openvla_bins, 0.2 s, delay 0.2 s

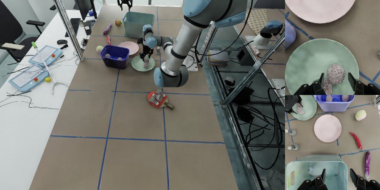R -162 -816 1394, -2 57 82, -98 -19 11, 70. L 36 -345 1389, -1 57 82, 83 -45 33, 69. Camera 988, 1 -58 -82

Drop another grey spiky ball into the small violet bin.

128 128 128 128 128 128 204 127 127 128 127 128 128 87
